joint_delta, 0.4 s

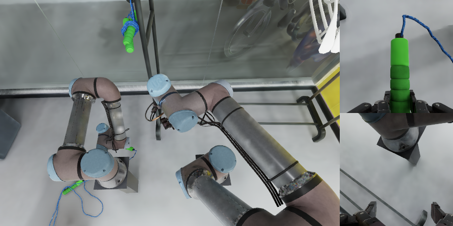R joints 118 -124 129 -89 -106 3, 171 -99 778, 5 -28 -96, -43 86 -28, 88. L joints 92 0 122 -207 -102 -67, 302 350 128, -6 -19 -98, -94 34 -1, 31. Camera -196 -41 1506, 50 -1 -87, -3 -100 -1

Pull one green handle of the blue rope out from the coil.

R573549501515501561500 L469548459483497453469
